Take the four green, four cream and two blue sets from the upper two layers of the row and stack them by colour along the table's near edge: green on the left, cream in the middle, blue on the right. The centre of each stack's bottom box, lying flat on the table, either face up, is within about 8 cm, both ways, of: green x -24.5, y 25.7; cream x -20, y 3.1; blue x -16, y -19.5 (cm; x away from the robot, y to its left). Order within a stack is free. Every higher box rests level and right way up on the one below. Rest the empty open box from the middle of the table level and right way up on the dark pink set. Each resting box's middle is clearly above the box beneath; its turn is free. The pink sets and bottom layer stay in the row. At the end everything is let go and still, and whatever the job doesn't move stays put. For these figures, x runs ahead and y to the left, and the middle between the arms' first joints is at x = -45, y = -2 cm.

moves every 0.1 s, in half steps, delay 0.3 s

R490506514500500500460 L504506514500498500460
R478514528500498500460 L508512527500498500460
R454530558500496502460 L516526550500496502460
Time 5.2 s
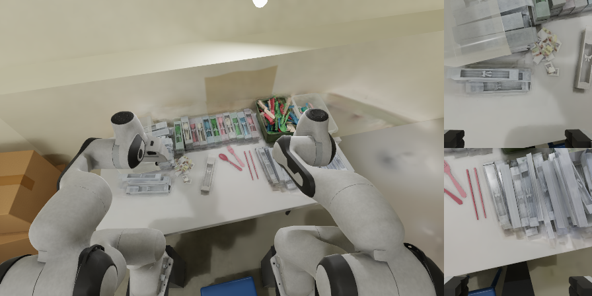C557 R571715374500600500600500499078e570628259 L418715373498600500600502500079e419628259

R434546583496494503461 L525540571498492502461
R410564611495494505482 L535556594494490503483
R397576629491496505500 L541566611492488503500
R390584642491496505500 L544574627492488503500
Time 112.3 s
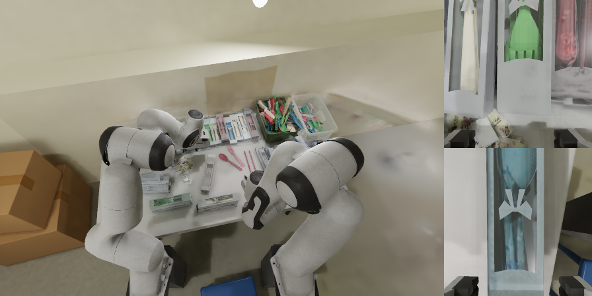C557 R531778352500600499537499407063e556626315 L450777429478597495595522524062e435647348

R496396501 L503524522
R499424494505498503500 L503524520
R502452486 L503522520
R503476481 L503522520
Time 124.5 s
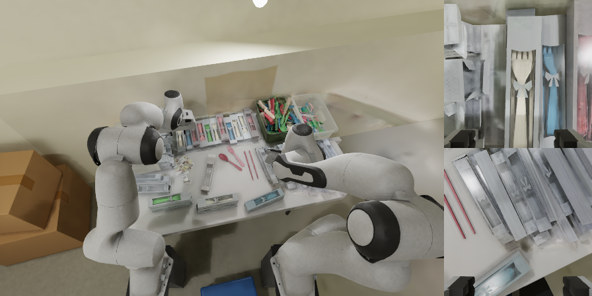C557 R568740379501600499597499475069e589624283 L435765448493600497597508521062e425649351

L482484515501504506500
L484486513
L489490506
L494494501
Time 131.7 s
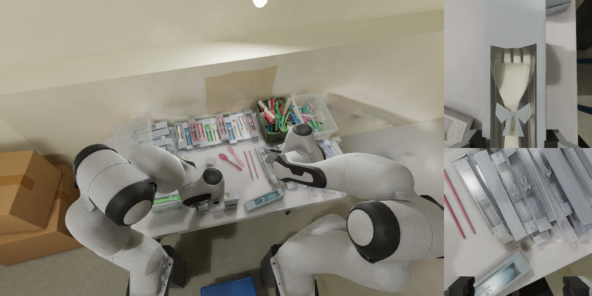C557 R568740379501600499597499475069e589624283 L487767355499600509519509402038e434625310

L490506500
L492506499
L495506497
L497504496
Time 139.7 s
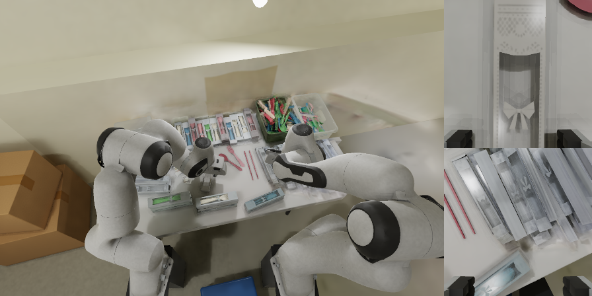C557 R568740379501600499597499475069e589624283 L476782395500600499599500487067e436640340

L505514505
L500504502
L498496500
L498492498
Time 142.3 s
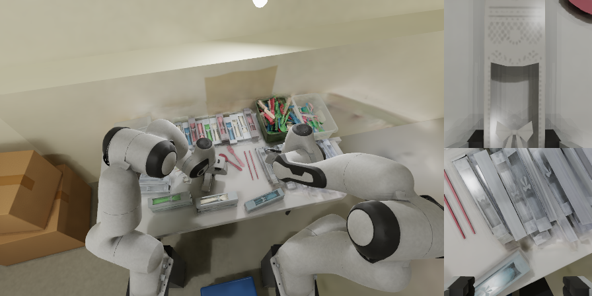C557 R568740379501600499597499475069e589624283 L477786397500600500599500486040e438643342

L500464502
L500426500
L500396498
L489378522500496498490
L476372544500490498490
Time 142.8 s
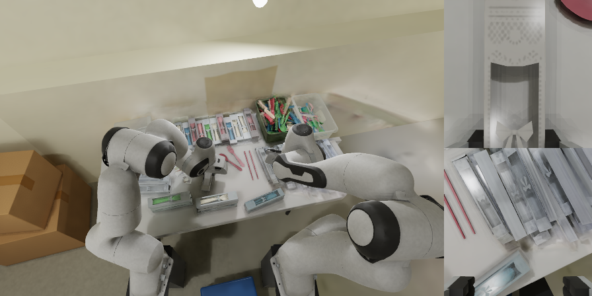C557 R568740379501600499597499475069e589624283 L477782398499600500599501486040e437640340

L459406585498486498490
L451442617497480496490
L451478643495478495490
L454504659495476493490
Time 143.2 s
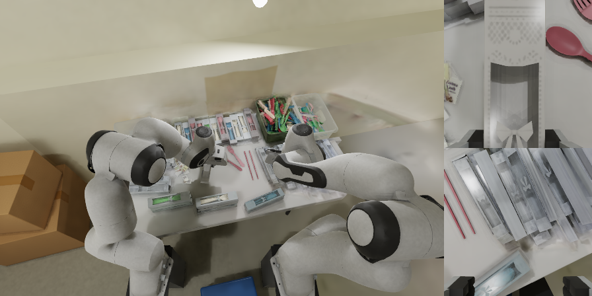C557 R568740379501600499597499475069e589624283 L475766402498600502600502491040e433634333

L457524667493476493490
L464538672493476493490
L469548669493478493490
L473550666495478493490
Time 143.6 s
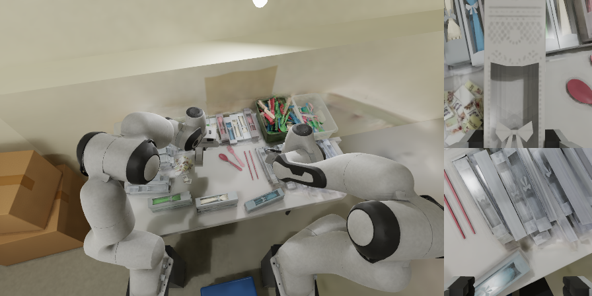C557 R568740379501600499597499475069e589624283 L465756421497600503600503504040e429634333

L480558645495480493490
L485564626495482493490
L496576592495488493490
L506586564495492493490
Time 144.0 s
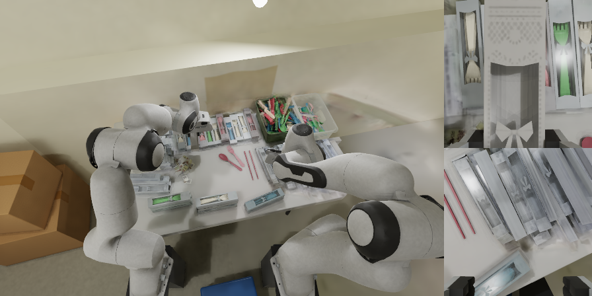C557 R568740379501600499597499475069e589624283 L456757443497600502599503517040e429643345

L512584541497494492490
L516576526497496492490
L515556520499498494490
L515538518499498494490
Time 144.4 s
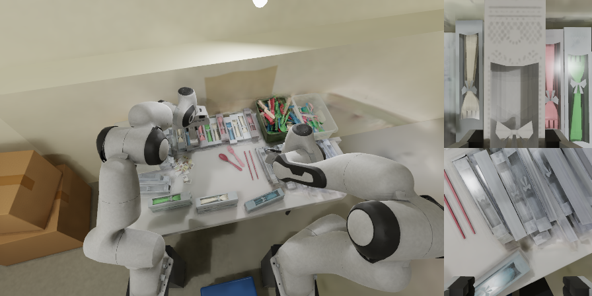C557 R568740379501600499597499475069e589624283 L453765454497600501597503522040e429653354

L515528518501498494490
L515524516501498494490
L514524514501498494490
L514526514501498494490
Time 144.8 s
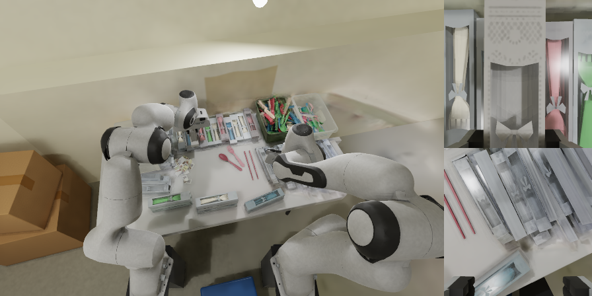C557 R568740379501600499597499475069e589624283 L453770455497600500597503523040e429657357

L512524512
L510520511
L507512507
L503502504
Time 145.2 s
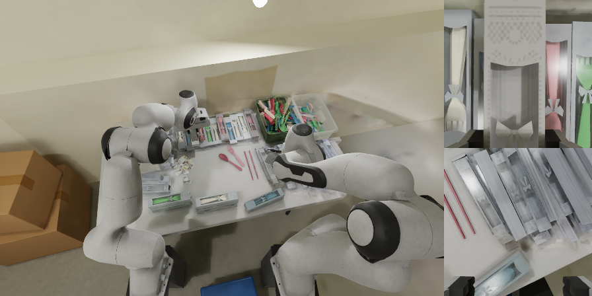C557 R568740379501600499597499475069e589624283 L454771456499600500597501524040e429658358

L500496502
L498492500
L495494497
L497496494
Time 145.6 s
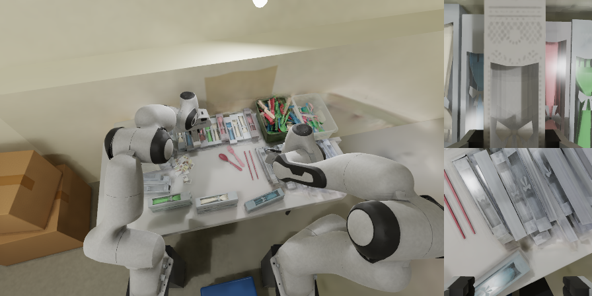C557 R568740379501600499597499475069e589624283 L455774457500600500597500525040e430660360

L497496494
L499496494
L499496494
L499496494
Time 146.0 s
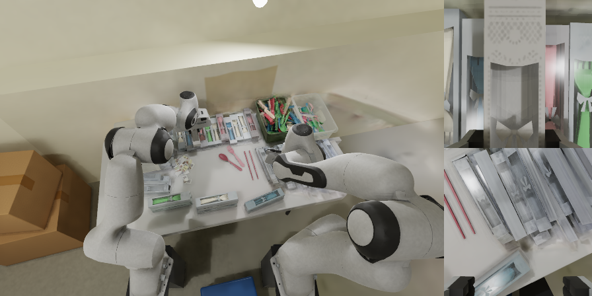C557 R568740379501600499597499475069e589624283 L455773458500600501597500524040e430660359

L499496494
L499496494
L499496494
L499496494
L499496494
L499496494
L499496494
L499498496
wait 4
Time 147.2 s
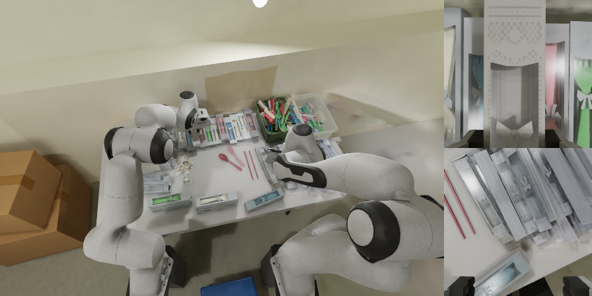C557 R568740379501600499597499475069e589624283 L455773457500600500597500524040e430660359

L500508500
L500514500
L500516502
L501518504
L501516506500500500523
L501514508500500500523
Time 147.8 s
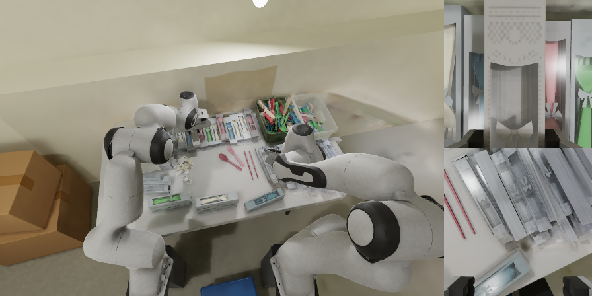C557 R568740379501600499597499475069e589624283 L455773457500600500597500524040e430659359

L501514508500500500522
L501514508502500500505
L501514508
L501514508
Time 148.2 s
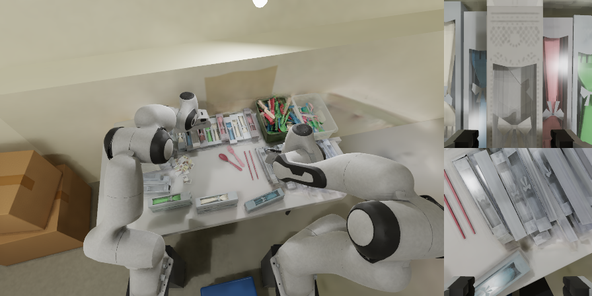C557 R568740379501600499597499475069e589624283 L455774456500600500597500524062e430659359

L501512508
L502512510
L502510510
L502490510
L502470510
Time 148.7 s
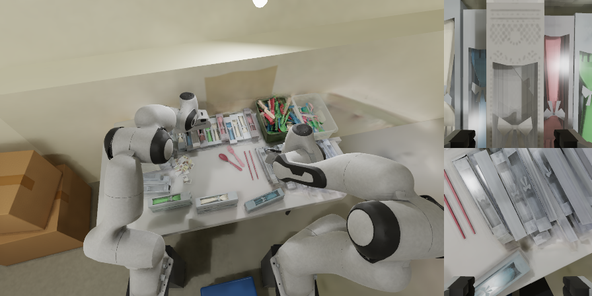C557 R568740379501600499597499475069e589624283 L455774456500600499597501524062e430660359

L501434508
L500402502
L505378467498500500507
L512364431496500501507
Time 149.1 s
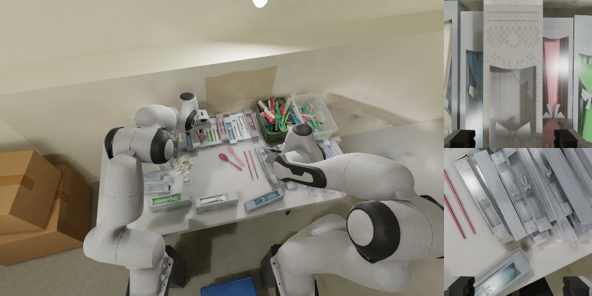C557 R568740379501600499597499475069e589624283 L455774457500600501597500524062e430659359

L519376398496500501506
L523396371
L518420370
L513436377494498501500
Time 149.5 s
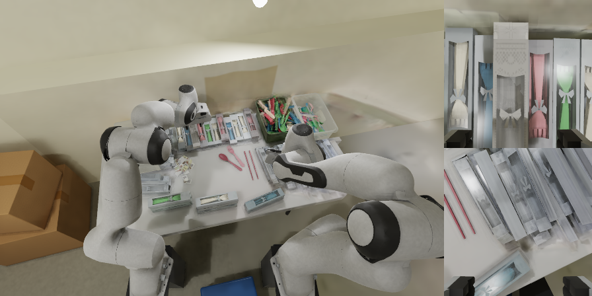C557 R568740379501600499597499475069e589624283 L457758456500600502597499523067e430652353

L507452402
L504462422
L500472445
L500480460500494502500
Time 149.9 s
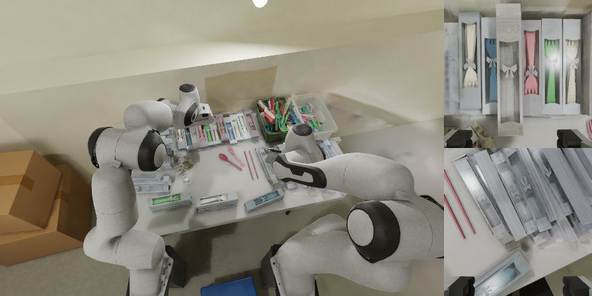C557 R568740379501600499597499475069e589624283 L460750444500600501598500521067e429642344

L499484470500494500500
L500486476
L501486478
L501486478
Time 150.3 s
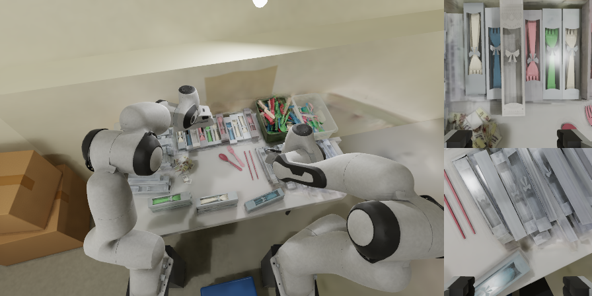C557 R568740379501600499597499475069e589624283 L460747438500600500598500521067e429638339

L501486480
L500488484
L498492490
L497498496
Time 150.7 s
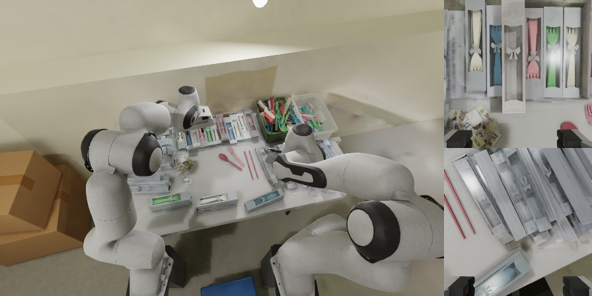C557 R568740379501600499597499475069e589624283 L460747437500600500597500523067e429637338

hold
L499504504
L499504506
L499504506
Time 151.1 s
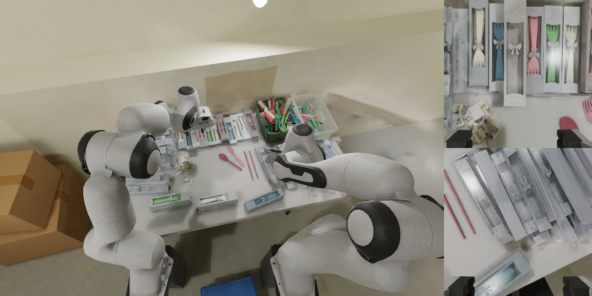C557 R568740379501600499597499475069e589624283 L460745435500600500597500524067e429635336

L501504506
L501504506
L503504506
L503504506
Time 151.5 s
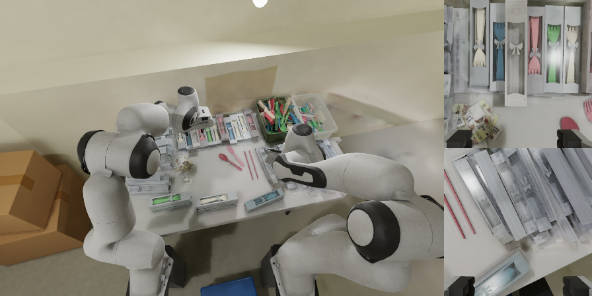C557 R568740379501600499597499475069e589624283 L460745435500600500597500524067e428635336

L501504506
L501504506
L501504506
L501504506
L501504506
L501502506
L501500504
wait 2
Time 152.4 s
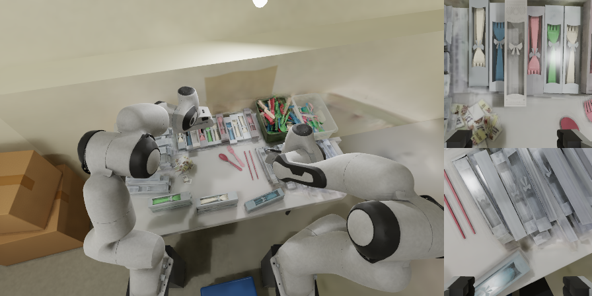C557 R568740379501600499597499475069e589624283 L460746435500600500597500524067e428636336

hold
hold
hold
hold
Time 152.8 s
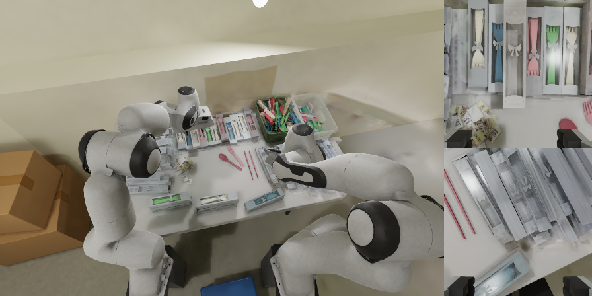C557 R568740379501600499597499475069e589624283 L460746436500600500597500524067e428636337

hold
hold
hold
hold
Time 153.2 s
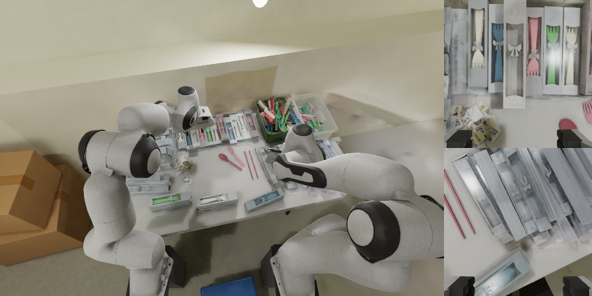C557 R568740379501600499597499475069e589624283 L460746436500600500597499524067e428636337

hold
hold
hold
hold
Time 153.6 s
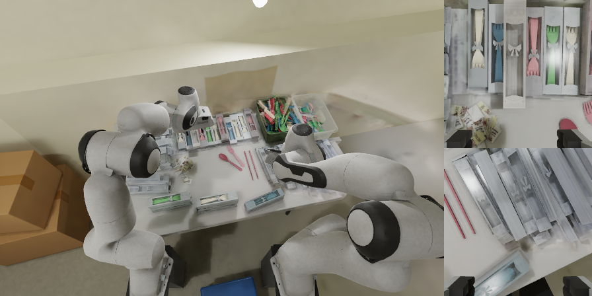C557 R568740379501600499597499475069e589624283 L460746436500600500597499524067e428636337

done
